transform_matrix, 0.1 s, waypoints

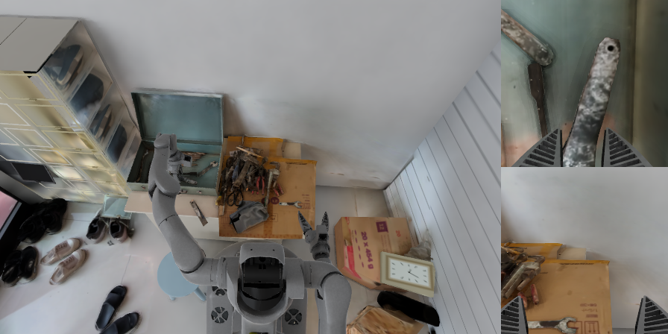R 346 -259 175, 94 0 -34, 0 -100 -1, 119. L 602 457 66, 0 4 -100, -100 5 0, 43. Camera -188 28 1411, 54 1 -84, 3 -100 0
right matrix: 0.337 -0.004 0.941 0.346 -0.015 -1.000 0.001 -0.259 0.941 -0.014 -0.337 0.175; gripper: 0.119
left matrix: -0.054 -0.999 -0.002 0.602 -0.998 0.054 0.043 0.457 -0.043 0.005 -0.999 0.066; gripper: 0.043

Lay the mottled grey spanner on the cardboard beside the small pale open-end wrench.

left matrix: -0.062 -0.998 0.002 0.605 -0.997 0.062 0.043 0.456 -0.043 0.000 -0.999 0.068; gripper: 0.038
